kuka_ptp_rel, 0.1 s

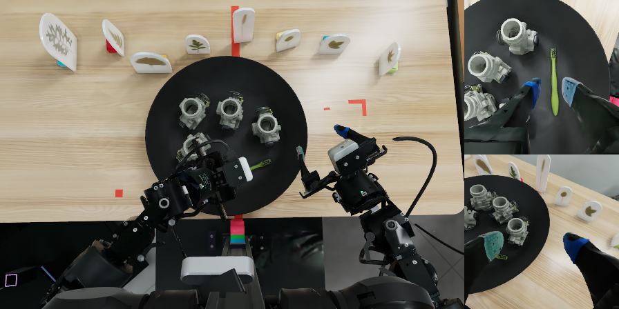R joints -40 42 1 119 26 7 -10, 249 -158 199, 80 39 -46, 47 -88 9, 72. L joints 4 -29 38 113 -12 -27 48, 201 -1 131, 30 -57 -76, -94 -33 -12, 27. Camera 146 1 850, 12 1 -99, -2 -100 -1

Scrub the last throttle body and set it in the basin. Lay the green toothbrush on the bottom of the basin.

R: GRIP(73.4)
L: PTP_REL {A1 4.93, A2 -5.13, A3 -4.69, A4 2.30, A5 -2.00, A6 2.59, A7 -8.78}
L: GRIP(44.9)
